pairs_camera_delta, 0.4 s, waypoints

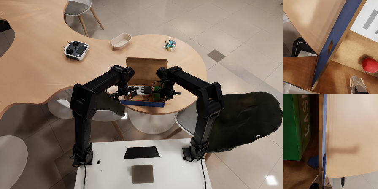R 145 34 933, -1 58 81, 100 6 -2, 5. L -101 33 932, 3 59 81, 94 -29 17, 69. Camera 875, 1 -53 -85

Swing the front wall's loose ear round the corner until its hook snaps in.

R: position x=+1 y=+1 z=+2 rotation rx=+0.0 ry=+0.3 rz=+0.1 grip=-5 | L: position x=-3 y=-9 z=+8 rotation rx=+0.2 ry=+6.1 rz=+10.2 grip=-17
